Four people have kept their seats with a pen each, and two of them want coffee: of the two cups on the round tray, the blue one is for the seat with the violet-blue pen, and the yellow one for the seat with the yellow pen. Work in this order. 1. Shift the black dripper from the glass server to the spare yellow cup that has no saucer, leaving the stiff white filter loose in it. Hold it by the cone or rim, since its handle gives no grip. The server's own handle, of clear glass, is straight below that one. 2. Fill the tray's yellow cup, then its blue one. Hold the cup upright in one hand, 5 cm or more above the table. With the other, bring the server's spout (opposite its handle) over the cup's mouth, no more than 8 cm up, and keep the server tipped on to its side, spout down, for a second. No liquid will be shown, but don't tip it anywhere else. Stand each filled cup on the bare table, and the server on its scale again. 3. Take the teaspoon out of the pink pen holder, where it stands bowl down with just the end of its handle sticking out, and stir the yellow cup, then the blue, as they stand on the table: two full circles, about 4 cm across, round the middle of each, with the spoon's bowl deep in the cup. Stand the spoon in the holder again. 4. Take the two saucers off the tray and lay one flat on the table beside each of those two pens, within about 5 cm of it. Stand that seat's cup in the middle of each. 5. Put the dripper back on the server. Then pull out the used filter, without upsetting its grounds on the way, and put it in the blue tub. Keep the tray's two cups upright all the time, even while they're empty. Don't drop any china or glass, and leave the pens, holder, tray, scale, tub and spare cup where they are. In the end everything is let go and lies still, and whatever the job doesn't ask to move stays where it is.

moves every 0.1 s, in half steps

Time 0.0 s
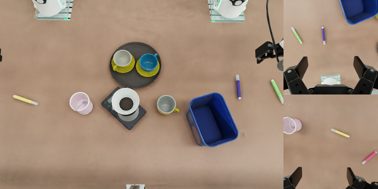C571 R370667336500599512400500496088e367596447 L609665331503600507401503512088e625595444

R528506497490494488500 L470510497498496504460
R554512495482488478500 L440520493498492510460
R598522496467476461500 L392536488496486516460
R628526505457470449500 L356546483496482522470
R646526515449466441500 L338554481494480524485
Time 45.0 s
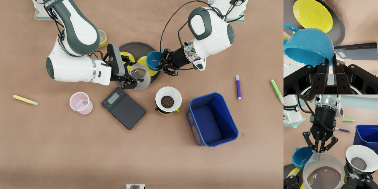C571 R501707343580556523527500404074e393616422 L519730358434575498528522407009e605603434

L498502496
hold
hold
hold
hold
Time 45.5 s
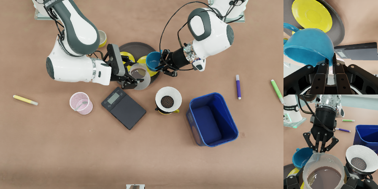C571 R501707343580556523527500404074e393616422 L518730357434575498528522407009e605604433

hold
R508496510488500510490
R514492520476500520490
R525488538459498535490
R529486557449496545490
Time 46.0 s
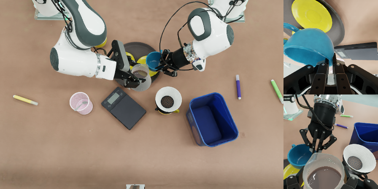C571 R503707343577562517527492404074e395614424 L518730357434575498528522406009e605604433

R531486567445498551490
R527488567443500551490
R519494556441502551490
R511500544441502549490
R505502530441502549490
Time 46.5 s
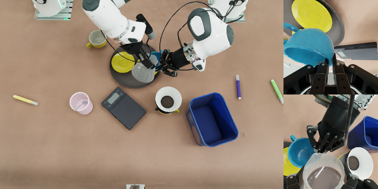C571 R511706355549586486536465414074e401607442 L518730357434575498528522406009e605604433

R504502522441502547490
R506496516439502545490
R510490514439500545490
R514488512437498543490
R518488510437498545490
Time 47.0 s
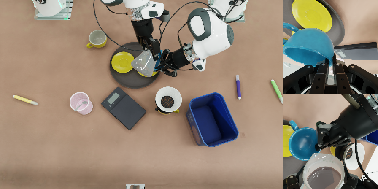C571 R512706360523586454549449430074e408606455 L518730357434575498528522407009e605604433

R518490504437500547490
R524486498435500549490
R530480487441500541490
R534476481447500533490
R529472473460500521490
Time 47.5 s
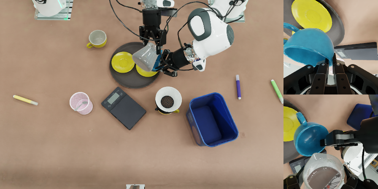C571 R513708366504574433563446444074e417610465 L519730357434575498528522407009e605604433

R521470468470500513490
R515466466478500506490
R511462468480500504490
R511464472482500502490
R512466478484500502490
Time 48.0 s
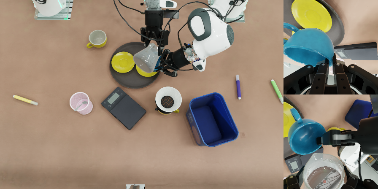C571 R514707363501569427565444449074e420613467 L519730357434575498528522407009e605604433

R512474484486500502490
R510484492490500502490
R508496496494500502490
R504502498
R500504498
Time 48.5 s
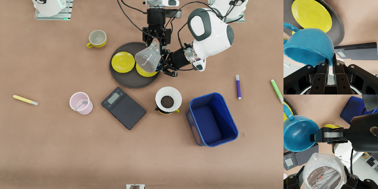C571 R516705362500565424566442452074e422614468 L519731357434575498528522407009e605604433

R496502498
R496498498
hold
hold
hold
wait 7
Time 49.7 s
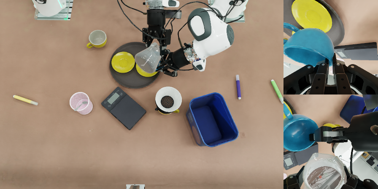C571 R515704361500564423566442452074e421614467 L519730357434575498528522407009e605604433

R494504498516500488490
R490506494530500477490
R484510488551500461490
R476512482567496451490
R472506481573496445490
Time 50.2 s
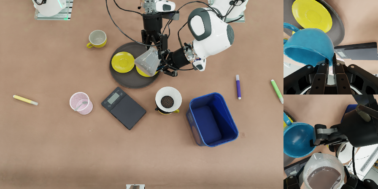C571 R515706359513580441554445437074e416611460 L519730357434575498528522406009e605603433

R470500481575496440490
R472498485573496439490
R478500488567498441490
R486502492549500455490
R482504482549502453490
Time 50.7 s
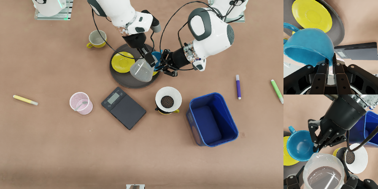C571 R509705354543588479539461416074e401606444 L519730357434575498528522407009e605603433

R480506478557502451490
R471506469567500445490 L513500534500512500491
R465500449571502441490 L525500566500524500491
R466504425569510439490 L542500609500538500491
R472514411567518439490 L557498637500548500491
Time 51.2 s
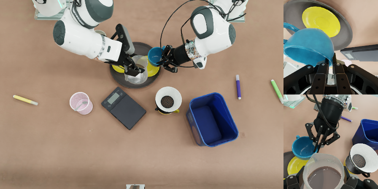C571 R500704349570571512529488405073e392608432 L521731367433574506516522404009e607602436

R478540388545546451490 L563500657500558498491
R481560374525572467490 L563502665498562496491
R481572370512590482490 L555512665498566496491
R476574378506598492490 L545520661498568496491
R466578393504596496490 L535550623498556496491
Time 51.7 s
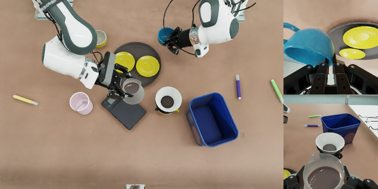C571 R493712325581555483481498402073e391614422 L529733396439573530479522405009e612597444

R454586399504592500490 L524574586498540496491
R460606423506570500490 L517588544500524494491
R473622439506550500490 L508596518500516494491
R485624454506530500490 L502588500500508494491
R489622464504518502490 L494574492500504496491
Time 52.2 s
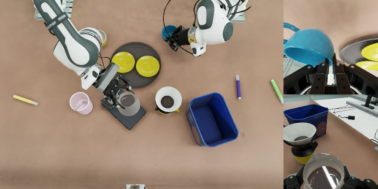C571 R489724316572555457449499414073e396620419 L534744406445574538466521408009e609599440

R491600472504512502490 L486560486
R496576480502510502490 L484550484
R498556486502508500490 L484538484
R500546488502508498490 L486530486
R498538490502506498490 L486522488
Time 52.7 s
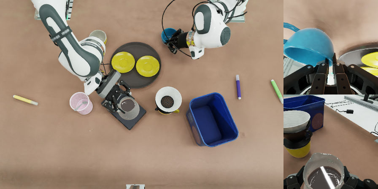C571 R488736313570556456447499415073e399627415 L533750406445574538466522409008e606602435

R496534492502506498490 L488520488
R496530492502506500490 L488518490
R496528492502506500490 L492514494
R496528492502506500490 L494510498
R496530494502506500490 L498504500
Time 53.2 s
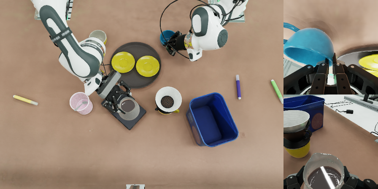C571 R488737313570556455447499416073e400627414 L532752405445575538466522409008e605604433

R496528494502506500490
R498522496 L504496500
R498512496 L504496500
R498504498 L504496500
R496504500 L504496500
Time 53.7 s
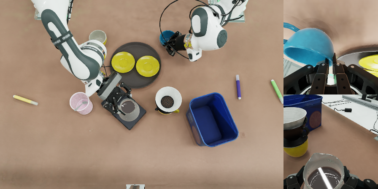C571 R488739312569556454445500417073e401629413 L531753405446575538466522409008e605604432

R496504500 L504496500
R496504500 L504496500
R496504500 L504496500
R496504500 L504496500
R496504500 L504496500
R496504500 L504496500
R496504502 L504496502
R496504502 L502496504
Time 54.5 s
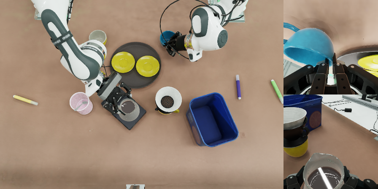C571 R488739312569556454445500417073e401629413 L532753404445575538466522408008e605604432

R496504500 L500496506
R496504502 L500496506
R496504502 L500496506
R496504502 L500496506
R496504502500500500515 L500496504500502500529
R496504502500500500515 L498498504502502500529
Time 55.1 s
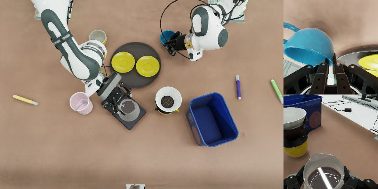C571 R488739312569555454445500417073e401629413 L532752404446575538466521408008e605604433

R484482510500500502515 L504466500502502500529
R472458519500500502512 L510438496502500500518
R473422529 L518408482496508494506
R471390537 L529388469490516490500
R459352541510498492500 L535396439476536480500
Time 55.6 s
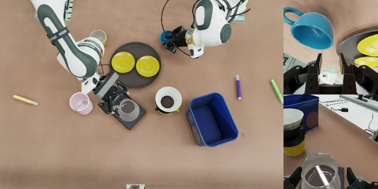C571 R483734312567557452443498418088e398625416 L532739402448576538460518410037e609599441

R451330547520498488500 L534414413461552473500
R421364560544500477500 L526436391453562469500
R433410561540500479500 L510468414468546477500
R412456576557498471500 L504480408467548475500
R396488584571498467500 L508488402461558471500
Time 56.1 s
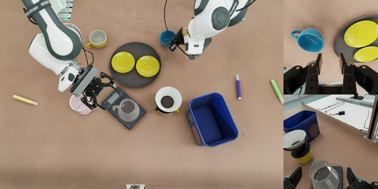C571 R471715314572558462441523423088e386611424 L536725388472592529433503426037e613596448

R378500588587500460500 L508482382453566465500
R364498583593508466500 L503476370451572463500
R364494579595512472500 L501474364451574463500
R379492568596520492500 L509478362455576461500
R399492560594524508500 L515482360457578461500
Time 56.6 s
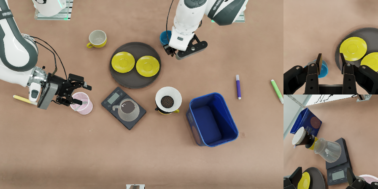C571 R445718320581557484443567452088e375609424 L539716371499600505409501460037e612596448

R427494543585528532500 L525484359463580457500
R448490525577528548500 L533484361467582453500
R470490509567526563500 L543484365471584449500
R482492496559524571500 L547484367475584446500
R486502486556524577500 L557484371479582442500
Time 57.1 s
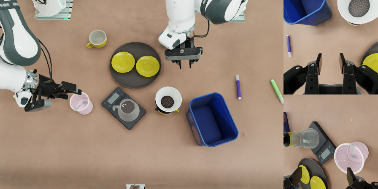C571 R431718321554584504416554501088e377610423 L549708348523593473405528513037e610597445

R482514476554524581500 L563486373481580440500
R473530467552524581500 L568486377483580438500
R465540457550524581500 L570486379485580436500
R465554451537518563500 L568490385487578438500
R467564447527512545500 L564494391489576440500
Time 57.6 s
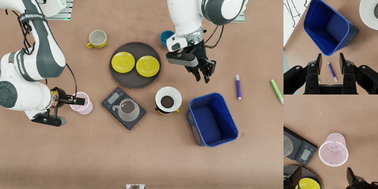C571 R429722316517595525403511522088e388624411 L564700329538576448439563548037e611598444

R469550459517508530500 L552500409491564452500
R472528477510504520500 L540504425493552462500
R474502493506504514500 L519508450496536476500
R476482502506504510500 L505508468498522486500
R476474508506504510500 L496510478498514492500
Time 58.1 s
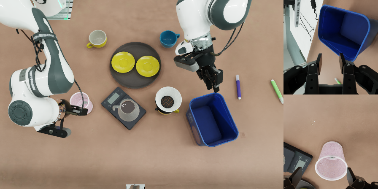C571 R429730311511595528403504523088e391638403 L572699320538568437463573557037e612598443

R474478513506504510500 L492508480498512494500
R480486510504504508500 L492508482498510496500
R490496510 L492510482498510496500
R496500510 L494512484500508498500
R502500510 L498512488
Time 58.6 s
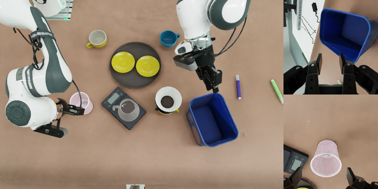C571 R425727312507595530403499525088e390638403 L571699319536567435467575558037e612598443

R502500508 L498512488
R502500506 L498510490
R500498504 L496508492
R498498504 L494504494
R498498504 L494498494
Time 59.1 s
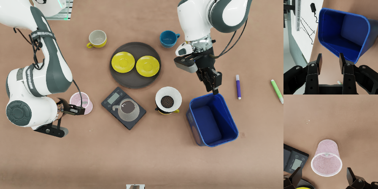C571 R426727312507595530403499525088e390638403 L571701318536567435468574559037e612598442

R498500504 L496496494
L496496496
hold
hold
hold
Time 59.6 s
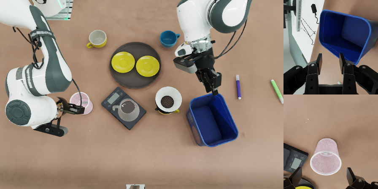C571 R425727313507595530403499525088e390637404 L570700317536567435468574558037e611598442

R502502496
R502502496
R502502496
R500502496
hold
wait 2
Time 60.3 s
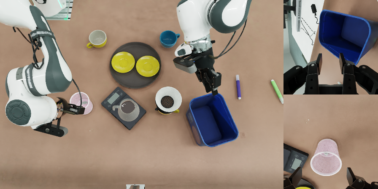C571 R426727313507595530403499525088e390637404 L570700317535567435468574559037e611598442

hold
hold
R500512498500498500460
R500524498500498500460
R500536496500498500460
R500546494500498500460
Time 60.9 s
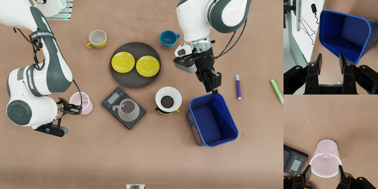C571 R425729313507595530403499526052e390637404 L570700318536567435468574558037e611598442

R500550492500498500473
R500554490500498498482
R502552490500498498492
R502550488
R502536490
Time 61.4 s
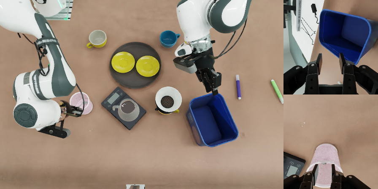C571 R425736313507595530404499526030e390639403 L570700318536567435468574558037e611598442

R502522490
R504512490
R504508490
R504506490
R504506490
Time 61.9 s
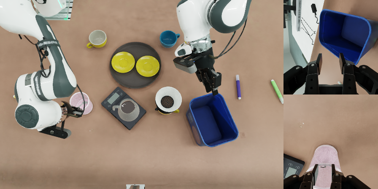C571 R425739312507595530403499526030e391640402 L570700318536567435468574558037e611598442

R504506490
R504506490
R506506492
R506504494
R506500498
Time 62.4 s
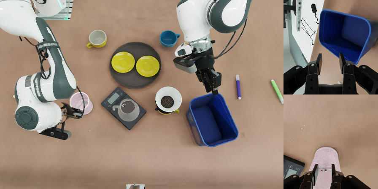C571 R425740311507595529403500525030e390642401 L570700318536567435468574558037e611598442

R504498502
R502496504
R500496506
R500496506
R498496506
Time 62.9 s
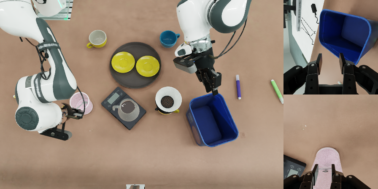C571 R426740311508595529403500525030e390642401 L570700318536567435468574558037e611598442

R498496506
R498496504
R498496504
R498496502
R498496502
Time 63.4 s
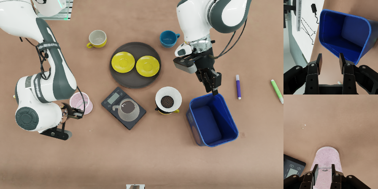C571 R426740311508595530403500525030e390642401 L570700318536567435468574558037e611598442

R498496502500500500470
R498498502500500500470
R498498502500500500471
R500500502500500500486
R500500502500500502489
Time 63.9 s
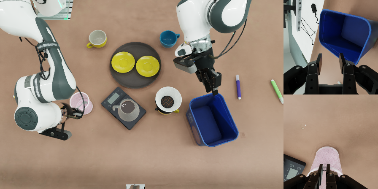C571 R426739311508595530403500525011e390642401 L570700318536567435468574558037e611598442

R500500502500500502489
R500500502500500502489
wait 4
R500476502
R498454502498500502490
R500434510482500506490
R500440512478502506490
R501432528462502513490
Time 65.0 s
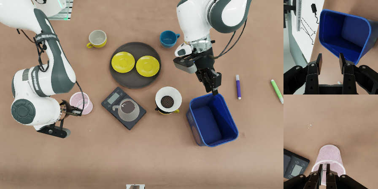C571 R427731310507597523403501525011e391634406 L570700318536567435468574558037e611598442

R497430546448504519490
R495444552454504517490
R497432574442504517490
R495414574438504517490
R495396572432506519490
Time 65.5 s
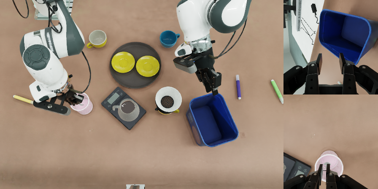C571 R428718314494599488404498527011e391611427 L570700318536567435468574558037e611598442

R502380590452506511490
R508374598472508503490
R510410620486508498490
R509448636490508498490
R511484658494508500490
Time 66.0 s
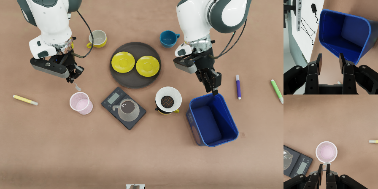C571 R430700333490596473405499532011e380597449 L570700318536567435467574558037e611598442

R520504674496508500490
R524504678496506500490
R522498678494506500490
R520492674494506500490
R515490670494506500490
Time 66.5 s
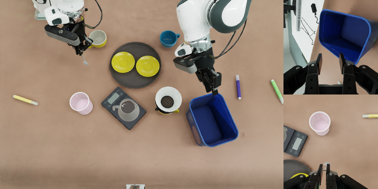C571 R435703363488596475407498537011e369593462 L570700318536567435467574558037e611598442

R515488668492506500490
R513488664492508500490
R515490662490508500490
R515490660490508498490
R517498654492508498490
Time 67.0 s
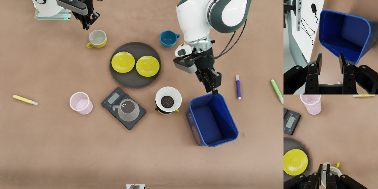C571 R439703395486596475409497541011e358592475 L570700318536567435467574558037e611598442

R517506650494508496490
R512524604496506496490
R505538560496504496490
R502530522496504496490
R508518504496502494490
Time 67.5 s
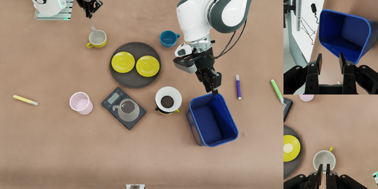C571 R439709415484595475410496543011e353593481 L570701318536567435467574558037e611598442

R514504496496502494490
R518498494496502494490
R518496494496502494490
R518496494496502494490
R514496494496500496490
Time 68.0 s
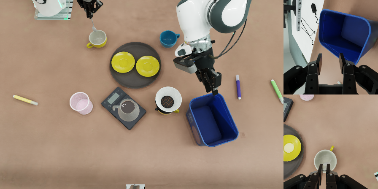C571 R440709415486596474410498544011e353593481 L570701318536567435467574558037e611598442

R510498494
R506498494
R502498496
hold
hold
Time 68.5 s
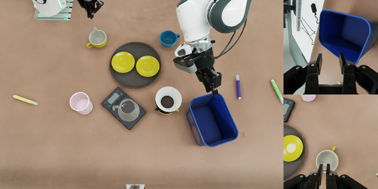C571 R441709415486595473410500544011e354593481 L570701318536567435467574558037e611598442

hold
R494530488
R486562480
R477592472
R469614471
R476608480
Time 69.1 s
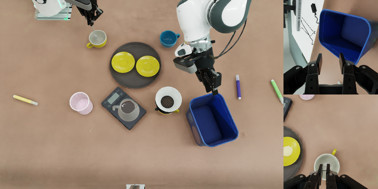C571 R439720411487595473410500544011e359592478 L570701318536567435467574558037e611598442

R484596488
R508560490
R528532485
R544512493
R554500499
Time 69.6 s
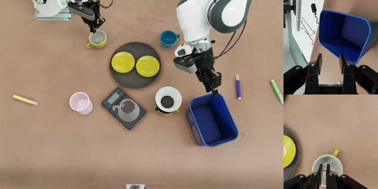C571 R441730410487596474410500544011e368592472 L570701318536567435467574558037e611598442

R546500515
R537502531
R513502544
R497500552
R473498547
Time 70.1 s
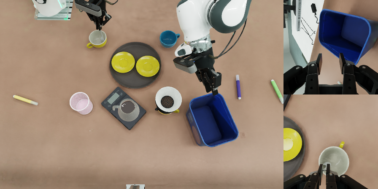C571 R447731415488595473410501543011e371592471 L570701318536567435467574558037e611598442

R455498543
R438494525
R430490511
R436486491
R443486473
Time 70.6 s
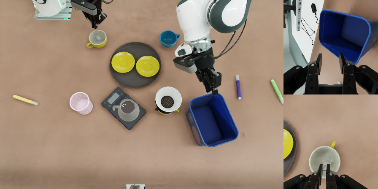C571 R440732417486595473411499545011e368592473 L571700318536567435467574558037e611598442

R465488461
R483490452
R507492458
R529492463
R544496479
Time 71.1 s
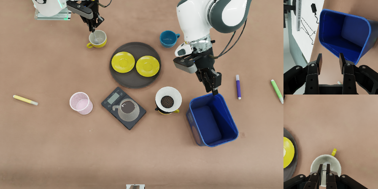C571 R439730411487595473411501546011e367592473 L571700318536567435467574558037e611598442

R552502493500494502490
R544506515500494504490
R537508533
R517506548
R499502554
